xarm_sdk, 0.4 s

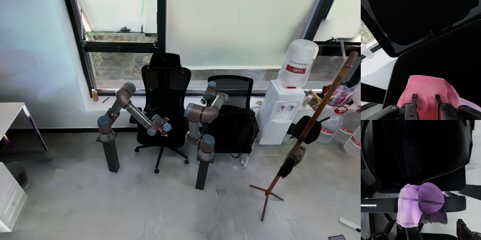R 401 -444 410, 0 0 -100, -98 -17 0, 88. L 255 18 214, 67 41 -63, 9 -88 -48, 27. Camera -1464 -446 1932, 73 11 -68, 19 -98 5
right.set_servo_cartesian([401.3, -443.9, 410.5, 179.9, -0.1, -80.0])
right.set_gripper_position(850)
left.set_servo_cartesian([254.7, 18.2, 214.1, -142.7, -38.2, -19.6])
left.set_gripper_position(260)

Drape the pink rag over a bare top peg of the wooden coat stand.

left.set_servo_cartesian([251.5, 43.7, 192.0, -134.9, -35.0, -24.2])
left.set_gripper_position(1)
